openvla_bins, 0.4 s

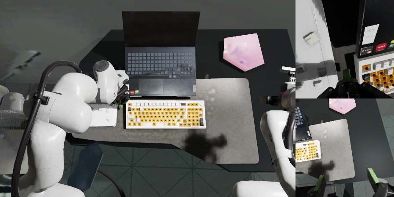R 485 10 1397, -2 1 100, 100 4 2, 87. L -134 34 1814, 17 50 85, 99 -7 -15, 1. Camera 1630, 0 -50 -87

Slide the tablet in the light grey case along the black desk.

128 128 128 128 128 128 254 128 132 135 128 128 128 1
